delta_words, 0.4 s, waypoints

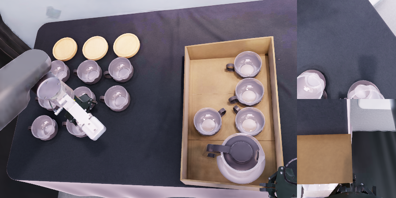R 83 792 77, -70 71 8, -12 0 -99, 3. L -392 798 302, 0 100 0, -69 0 -72, 3. Camera 875, -23 90 37, 97 25 0

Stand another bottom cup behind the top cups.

R right 0 tipaway 0 close 3 L left 24 down 32 near 6 cw 2 close 3
